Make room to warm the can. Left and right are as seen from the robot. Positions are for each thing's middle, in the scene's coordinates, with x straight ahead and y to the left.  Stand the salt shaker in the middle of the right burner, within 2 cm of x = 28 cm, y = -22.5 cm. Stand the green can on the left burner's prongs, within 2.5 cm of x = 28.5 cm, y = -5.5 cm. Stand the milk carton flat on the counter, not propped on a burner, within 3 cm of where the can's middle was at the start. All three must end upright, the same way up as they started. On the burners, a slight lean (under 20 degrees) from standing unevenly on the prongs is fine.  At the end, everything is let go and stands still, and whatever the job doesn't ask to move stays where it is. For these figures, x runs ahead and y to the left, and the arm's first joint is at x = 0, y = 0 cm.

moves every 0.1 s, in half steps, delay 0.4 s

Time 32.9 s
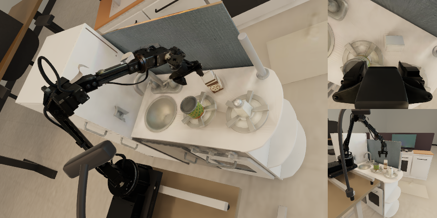C546 R430639362500599517401502486055

hold
hold
hold
hold
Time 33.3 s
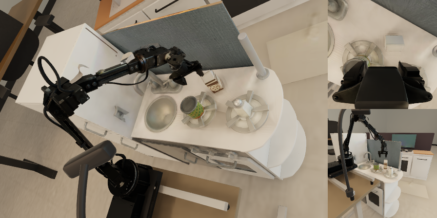C546 R430639362500599517401502486055

hold
hold
hold
hold
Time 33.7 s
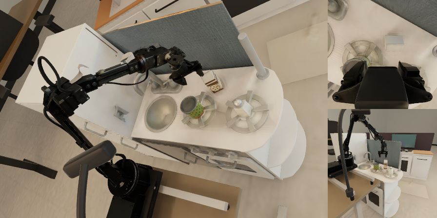C546 R430639362500599517401502486055

done
